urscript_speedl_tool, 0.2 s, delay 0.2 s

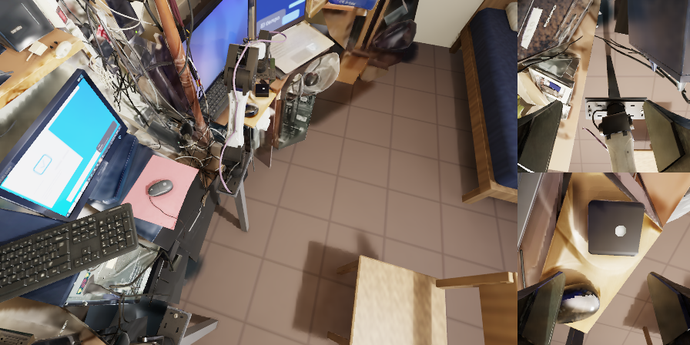R 6 846 940, -1 89 45, 100 0 3, 87. L -471 580 -111, -44 89 13, 29 0 96, 87. Camera 885, 0 89 47, 100 0 0

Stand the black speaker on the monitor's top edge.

speedl(in_tool([0.000, 0.005, 0.006, -0.01, -0.01, 0.02]), a=5) # right
rq_move(0) # right
speedl(in_tool([0.000, 0.000, 0.000, 0.00, 0.00, 0.00]), a=5) # left
rq_move(0) # left
